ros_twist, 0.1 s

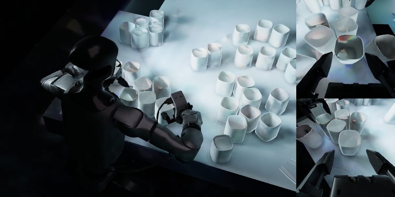R 272 -123 107, 37 72 -59, 88 -47 -2, 79. L 253 107 85, 20 -78 -59, -97 -26 2, 80. Camera -559 -606 1220, 55 40 -74, 58 -81 0

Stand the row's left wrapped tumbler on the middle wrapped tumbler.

right_twist: {linear: {x: 0.000, y: 0.000, z: 0.000}, angular: {x: 0.00, y: 0.00, z: 0.00}}
right_gripper: {position: 0.080}
left_twist: {linear: {x: 0.005, y: -0.017, z: -0.019}, angular: {x: 0.00, y: 0.00, z: 0.00}}
left_gripper: {position: 0.080}
